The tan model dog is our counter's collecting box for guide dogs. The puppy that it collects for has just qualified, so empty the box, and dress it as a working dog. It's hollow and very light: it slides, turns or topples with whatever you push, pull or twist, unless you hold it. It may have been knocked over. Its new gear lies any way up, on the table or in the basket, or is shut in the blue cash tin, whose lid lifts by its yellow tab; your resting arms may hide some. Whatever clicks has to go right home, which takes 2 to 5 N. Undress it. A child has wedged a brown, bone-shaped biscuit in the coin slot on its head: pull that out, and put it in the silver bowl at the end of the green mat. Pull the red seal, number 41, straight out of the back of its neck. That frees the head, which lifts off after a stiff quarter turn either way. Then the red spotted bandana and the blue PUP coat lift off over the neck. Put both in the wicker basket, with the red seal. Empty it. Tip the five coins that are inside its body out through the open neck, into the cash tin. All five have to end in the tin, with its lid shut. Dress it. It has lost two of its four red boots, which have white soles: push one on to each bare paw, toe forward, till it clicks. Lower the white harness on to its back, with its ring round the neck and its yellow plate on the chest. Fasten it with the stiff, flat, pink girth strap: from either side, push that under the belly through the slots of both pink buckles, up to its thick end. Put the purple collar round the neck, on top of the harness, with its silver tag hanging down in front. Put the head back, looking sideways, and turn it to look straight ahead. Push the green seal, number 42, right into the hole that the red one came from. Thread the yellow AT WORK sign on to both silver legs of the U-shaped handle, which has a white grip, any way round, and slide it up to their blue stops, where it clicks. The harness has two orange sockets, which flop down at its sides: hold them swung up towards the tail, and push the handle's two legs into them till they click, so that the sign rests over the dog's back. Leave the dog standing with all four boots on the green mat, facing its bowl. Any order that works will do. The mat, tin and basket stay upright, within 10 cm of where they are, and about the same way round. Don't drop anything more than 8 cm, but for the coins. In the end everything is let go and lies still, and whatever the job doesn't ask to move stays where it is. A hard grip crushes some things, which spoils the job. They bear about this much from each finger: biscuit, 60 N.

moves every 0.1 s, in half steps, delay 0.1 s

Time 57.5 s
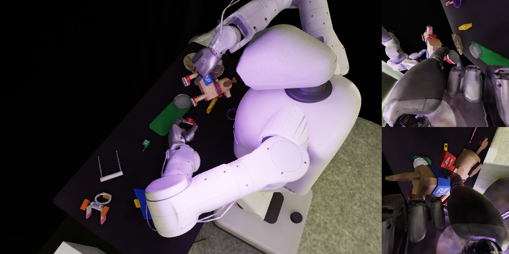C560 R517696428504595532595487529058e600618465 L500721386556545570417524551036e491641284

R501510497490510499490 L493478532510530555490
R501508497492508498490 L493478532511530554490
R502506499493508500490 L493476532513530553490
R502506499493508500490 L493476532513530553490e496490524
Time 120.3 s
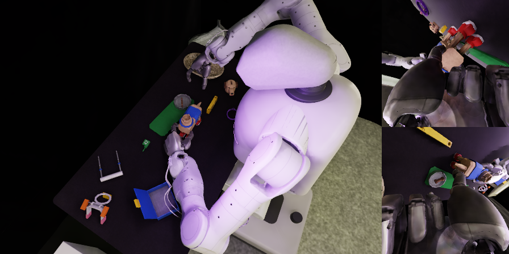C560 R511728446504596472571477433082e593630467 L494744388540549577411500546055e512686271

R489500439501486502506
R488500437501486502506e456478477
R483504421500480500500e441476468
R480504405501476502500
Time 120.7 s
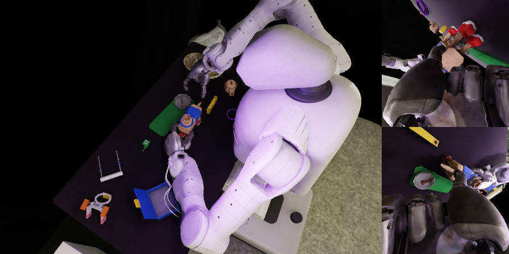C560 R508728431507596473579478442087e585629463 L494744388540549577411500546055e512686271

R484508407501480502500
R486510422503482501500
R488508442500486500500e453488465
R491506458500490500500e461484465
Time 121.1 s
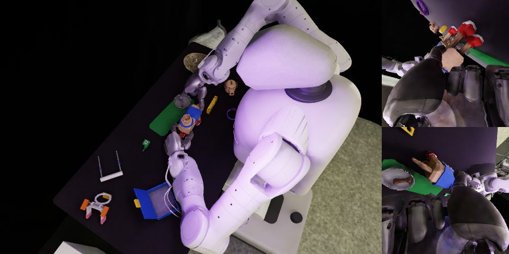C560 R505730414510596474586479453087e575628458 L494744388540549577411500546055e512686271

R495504480
R499502494
hold
hold
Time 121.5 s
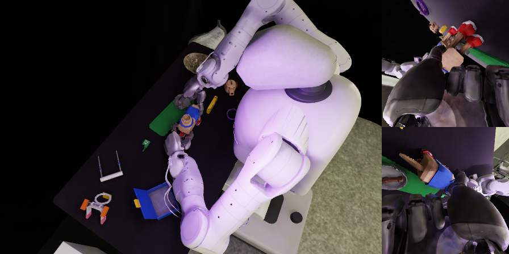C560 R504731411511596475587479455087e571627454 L494744388540549577411500546055e512686271

hold
R501518495
R504538491
R504540491
R504536491e474508480
R502520496500500500460e483498482
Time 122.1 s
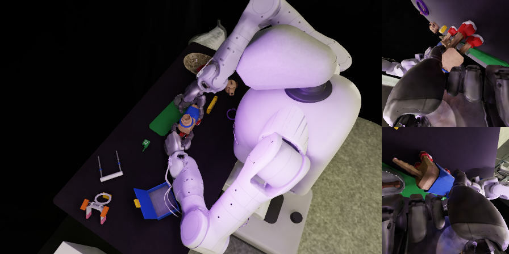C560 R505739409510596475587479455087e568630453 L494744388540549577411500546055e512686271

R499504498500498500460
R498498501500500500483
R499498503500500500485
R499500503500500500485
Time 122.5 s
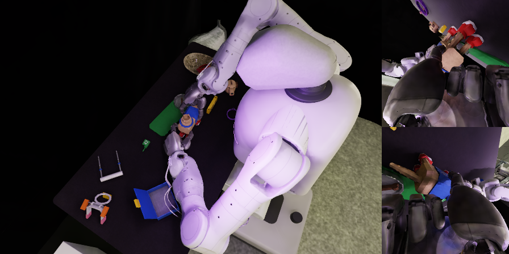C560 R505739409511596475587478456065e567630451 L494744388540549577411500546055e512686271

R498500501500500500485
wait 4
R499490503
R501482502
R498480501
R498480501e499472487
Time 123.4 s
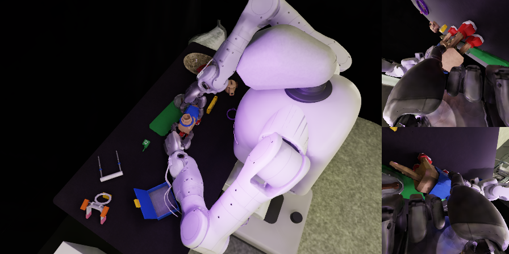C560 R505737409511596475587478456065e567627451 L494743388540549577411500546055e512686271

R499470503e501462486
R498460501
R500462500
R500468500
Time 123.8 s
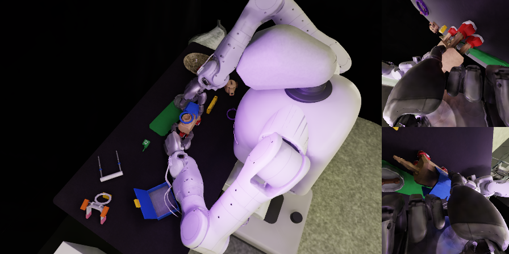C560 R505729409511596475587479456065e568621450 L494744388540549577411500546055e512686271

R501484502e501478490
R501496502e497488490
hold
hold
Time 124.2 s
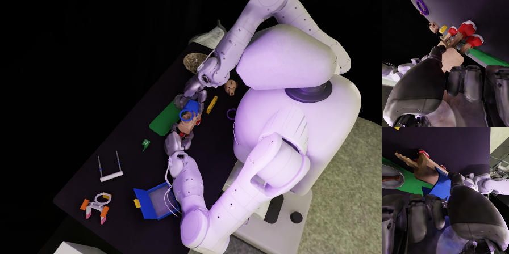C560 R505727409511596475587479456065e570618449 L494744388540549577411500546055e512686271

hold
R506496517499506503490
R511494533499512503490
R517492560500520504490
R521490578500528507490
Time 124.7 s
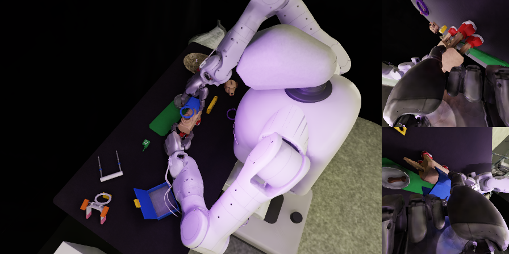C560 R508726417506596474583480448065e574617452 L494744388540549577411500546055e512686271

R527492596498534508490e548480522
R531494607499536510490e550480521
R531496610501536509490
R532500609501538509490
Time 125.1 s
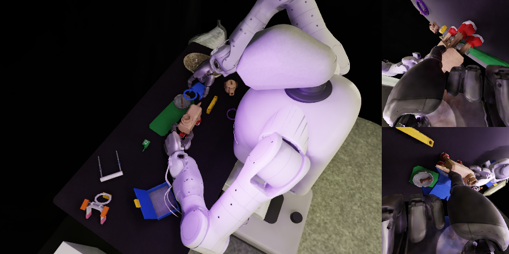C560 R514725439493596473568485428065e585615458 L494744388540549577411500546055e512686271

R534506610502538508490
R534512610504538507490e533504515
R534516610504538507490e521506511
R531518607505536509490
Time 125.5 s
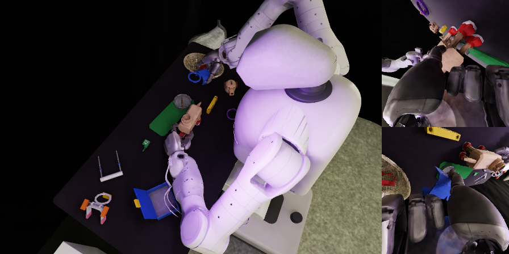C560 R521727463480596480545491411065e594617463 L494744388540549577411500546055e512686271

R531524607505534509490
R534528608506536506490
R530528594505532504490e499524510
R527528584505528501490e492524507
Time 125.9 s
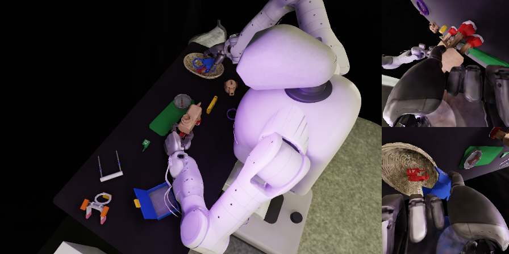C560 R528733486471595490521496402065e597622466 L494744388540549577411500546055e512686271

R518530561505520501490
R514532543504514502490
R506540522501506502490
R502550503
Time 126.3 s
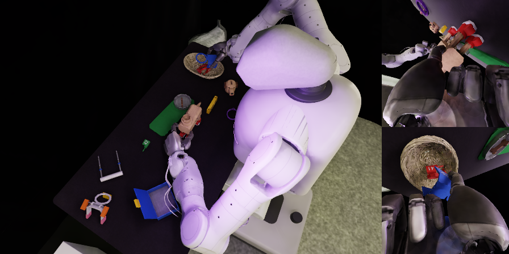C560 R531740496470595497510500401065e596629468 L494744388540549577411500546055e512686271

R502546499
R500538500
R500520500
R499504498
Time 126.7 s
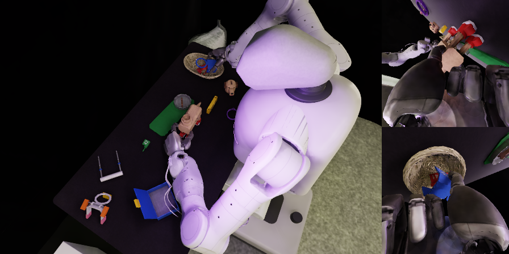C560 R531748496470595496510499401065e593635468 L494744388540549577411500546055e512686271

hold
hold
hold
R500500500500500500523
R500500500500500500523
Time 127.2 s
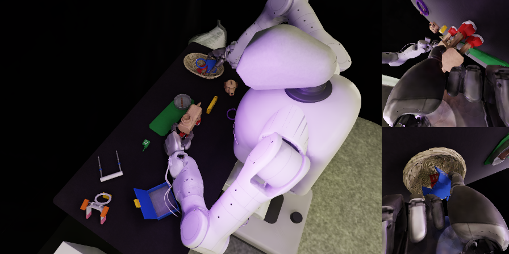C560 R531748496470595496510499401066e593635468 L494744388540549577411500546055e512686271

R500500500500500500515
hold
hold
hold
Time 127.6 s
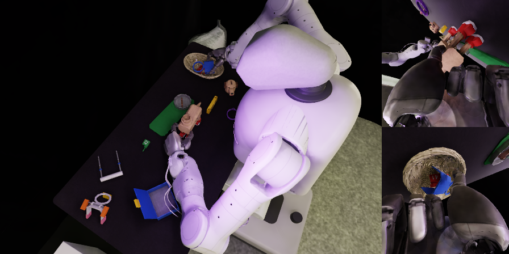C560 R531748496470595496510499401082e593635468 L494744388540549577411500546055e512686271

hold
R505484501
R510470501
R513460502
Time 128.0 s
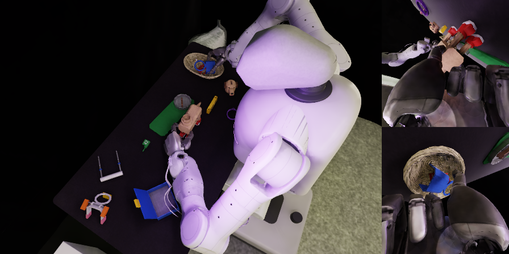C560 R532745496469595496510500401082e595632468 L494744388540549577411500546055e512686271

R515456502
R513462502
R510470501
R505484501
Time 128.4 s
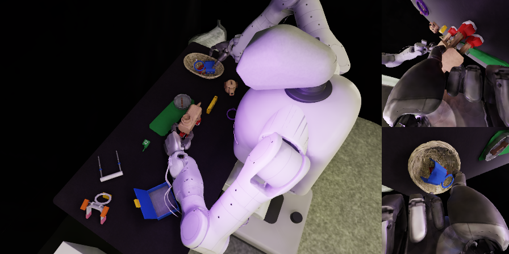C560 R535736496469595496510500401082e599626468 L494744388540549577411500546055e512686271

hold
hold
hold
L500500500503500501530
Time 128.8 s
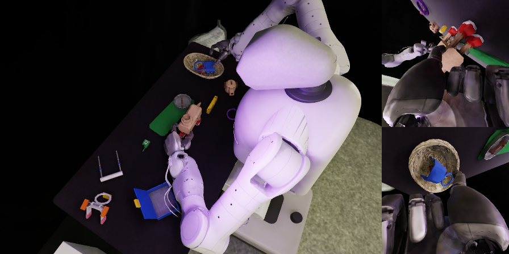C560 R535736496469595496510500401082e600625468 L494744388540549577411500546055e512686271

L500500500503500501530
L491490485500500500518
L482480466
L480478463
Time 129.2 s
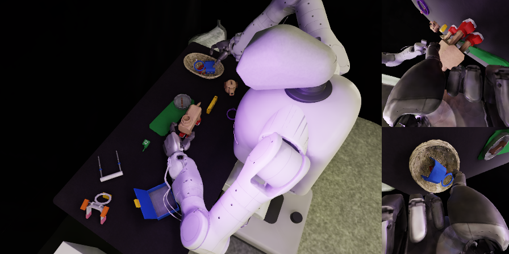C560 R535736496470595496510499401082e600625468 L492741385540549577411500546080e512684269

L485480467
L500490496497500502500
L512500523494498501500
L509502518
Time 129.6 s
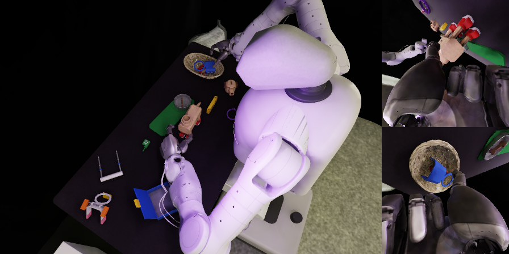C560 R535736496470595496510499401082e600625468 L491739384539551576411500545080e512680267

L502502503
hold
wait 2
L509512515
L518522531502500499500
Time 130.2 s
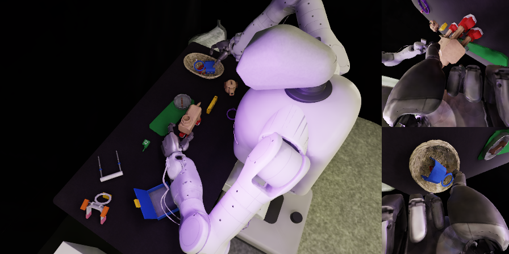C560 R535736496470595496510499401082e600625468 L492740385539551576411500545080e512682269

L518520531
L515518528
L508510516
L502502503
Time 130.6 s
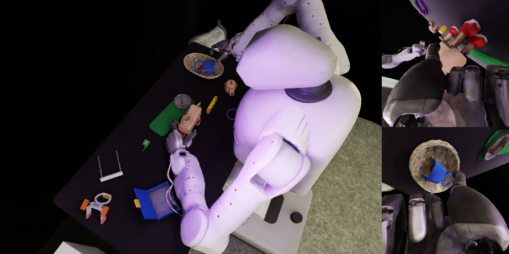C560 R535736496470595496510499401082e600625468 L496744391540550577411501546080e512687272

L497500499500498500460
L498500501500498500460
L500500500500500500485
L500500500500500500488
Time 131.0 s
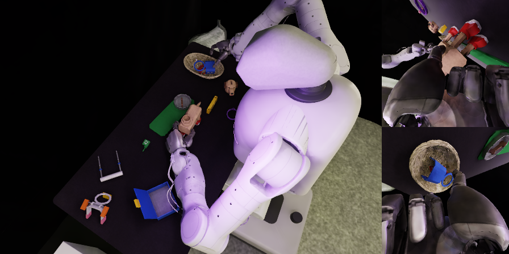C560 R535736496470595496510499401082e600625468 L496744391539550577411501545054e512687272

L500500500500500500488
L500500500500500500488
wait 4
L501482497
L500464496501498497490
L497466479501490486490
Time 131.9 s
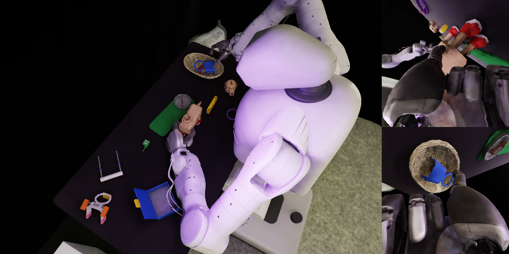C560 R535736496470595496510499401082e600625468 L496740390539550577410502544054e512685270

L498476462500484477490
L496480439500476465490
L495480426499468456490
L496484416499466452490
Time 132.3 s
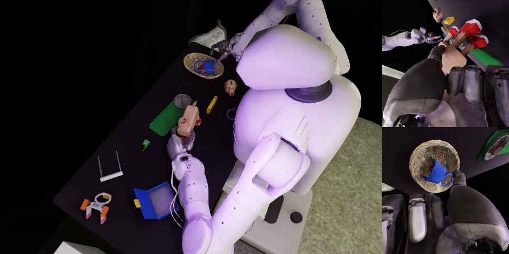C560 R535736496470595496510499401082e600625468 L495735378537540584408526528054e514676261

L497484413500464449490
L494490413500464449490
L494494413499466447490
L497496413500466449490
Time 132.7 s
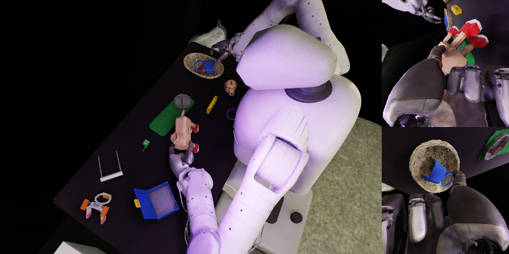C560 R535736496470595496510499401082e600625468 L495733359526527593422562504054e517660252

L496500412500464449490
L496506412499464447490
L497508413498466450490
L498512415499466452490
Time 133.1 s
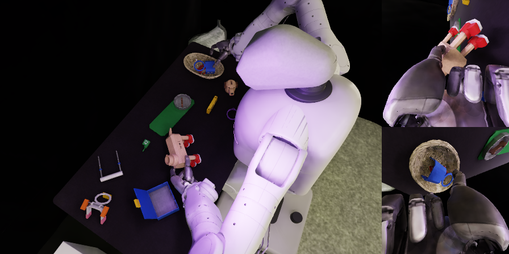C560 R535736496470595496510499401082e600625468 L494734340508520598455588486054e517644250

L496516416500464449490
L496516430500470458490
L496514442498478466490
L499512459499484475490
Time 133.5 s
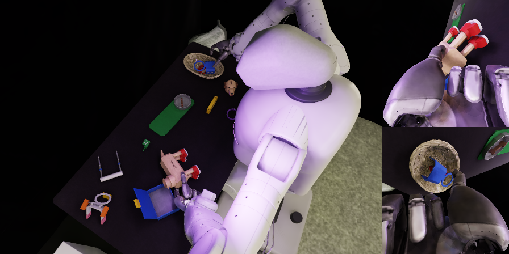C560 R535736496470595496510499401082e600625468 L494738325493520598490597479054e517634251

L499510471501488483490
L500506484501494490490
L500500496
hold
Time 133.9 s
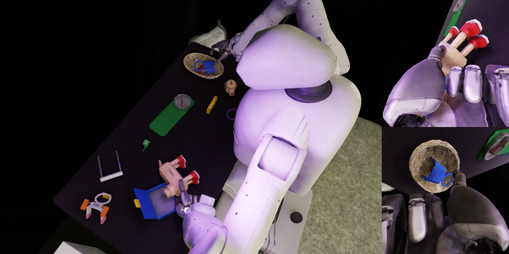C560 R535736496470595496510499401082e600625468 L494739321489521597499598479054e517632251

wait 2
L496496505508492490490
L493492509518486480490
L490492511522484475490
L488490512525484471490
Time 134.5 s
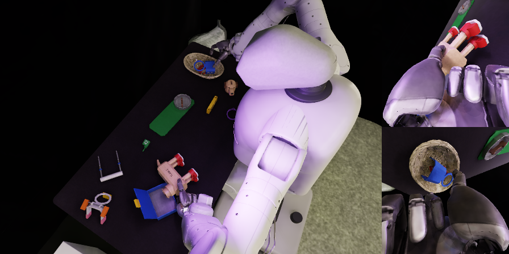C560 R535736496470595496510499401082e600625468 L492738322483512598513599491054e517633251

L489490509527482472490
L488494507528482474490
L485496507528482474490
L484496505530480475490
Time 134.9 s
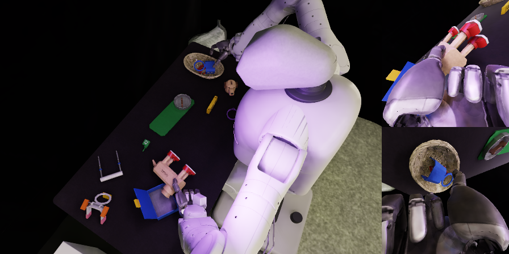C560 R535736496470595496510499401082e600625468 L489736324470496595534593515054e517638250

L485494502532480476490
L484492500532482476490
L485488498532482479490
L484484496533482480490
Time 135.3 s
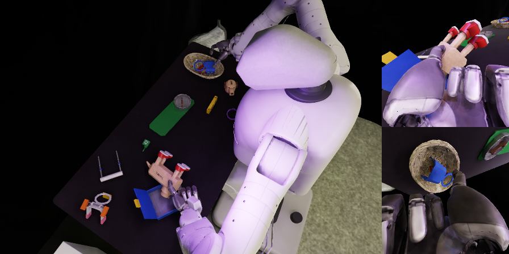C560 R535736496470595496510499401082e600625468 L486734324454480586545579542054e517643250

L486488497527486484490
L491492496522488487490
L496496498512494493490
hold
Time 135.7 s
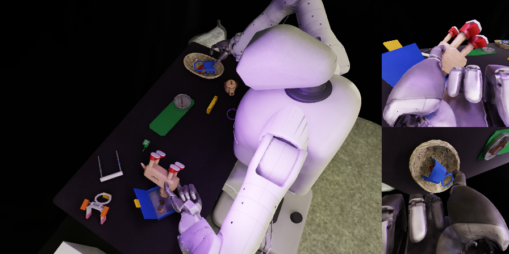C560 R535736496470595496510499401082e600625468 L484732323444472578547566558054e518646250

hold
hold
hold
hold
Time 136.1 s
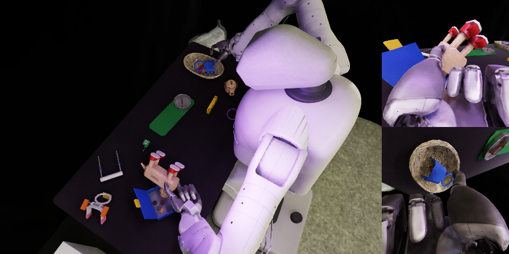C560 R535736496470595496510499401082e600625468 L484732323445472578548566558054e518647250

hold
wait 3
R494498483495500503500 L501494513499504510490
R491494466490498506500 L503488524499510522490
R482488443486494511500 L504482537501514537490
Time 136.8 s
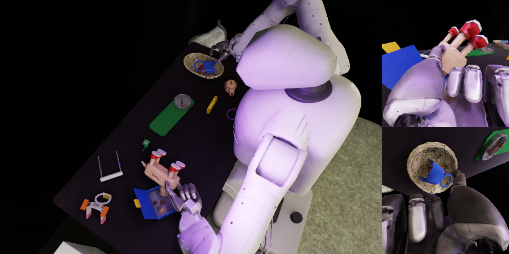C560 R534735492468594493511496401082e602625468 L484731326450468581544570556054e517648250

R476486426481492516500 L504480546501518548490
R472482410475492520500 L504480554501522553490
R469478397471492522500 L504482558501522556490
R470478395471490522500 L504486558501522556490
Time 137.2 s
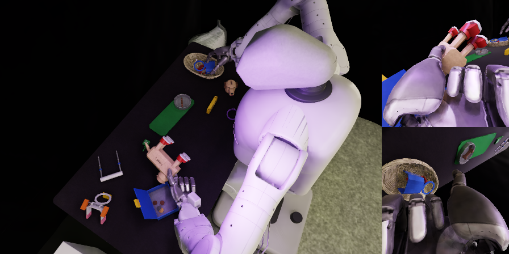C560 R528731473456586474519480404082e607627469 L486727337481453586522584550054e517655251

R470480395473490521500 L504490558501522556490
R469480393471490522500 L504492558501522556490
R469480393470490520500 L503494556501522556490
R468480396472492519500 L503498556501522556490
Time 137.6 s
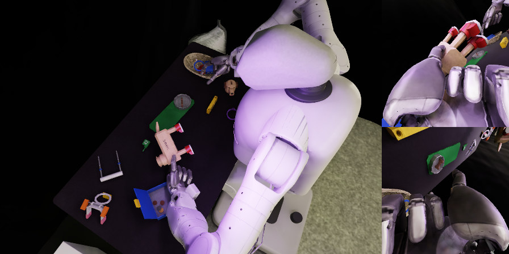C560 R521727449446570452531464412082e609633471 L487725350518453586493587549054e516664254

R468480396471492522500 L504500558502524555490
R470480395471490522500e487552505 L504504558501524556490
R471480394471490522500 L504506558502522557490
R472482398472490519500 L504508558503522556490
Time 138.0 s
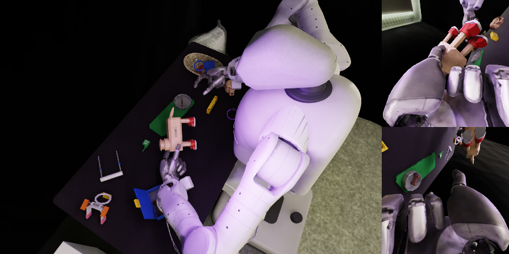C560 R514722425440547435544452424082e606643472 L489727362551468580466578553054e514674260

R471484401474490518500 L503510559502522555490
R477486418479494515500 L503510552503518547490
R483488436484494512500 L503510545503516540490
R487492454487496510500 L502510534501512529490
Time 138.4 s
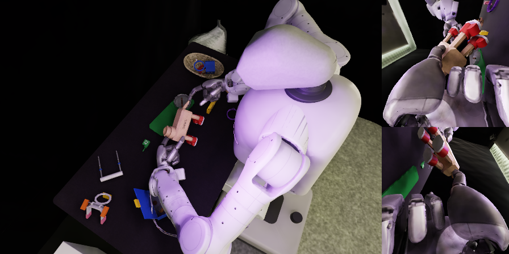C560 R508719407440529425554446436082e600652471 L490730373571491570449562560054e512680267

R490494464491498508500 L500508523501508521490
R494496483 L500504512500504512490
R498500497 L499498503
hold
